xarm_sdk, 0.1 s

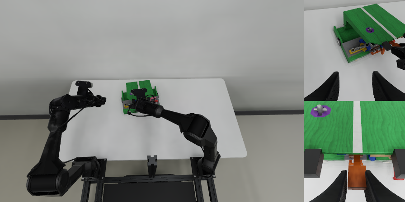R 323 40 175, 50 8 -86, 14 -99 -1, 19. L 278 236 317, 54 -34 -77, -28 -93 22, 37. Camera -126 -9 991, 50 -1 -87, -2 -100 1
right.set_servo_cartesian([323.4, 39.9, 175.3, -179.6, -30.5, 8.1])
right.set_gripper_position(166)
left.set_servo_cartesian([277.7, 236.2, 316.5, 163.9, -37.0, -6.6])
left.set_gripper_position(313)

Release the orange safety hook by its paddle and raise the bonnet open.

right.set_servo_cartesian([320.2, 39.0, 170.2, -180.0, -29.6, 8.3])
right.set_gripper_position(0)
left.set_servo_cartesian([277.7, 236.3, 316.5, 163.9, -37.0, -6.6])
left.set_gripper_position(318)
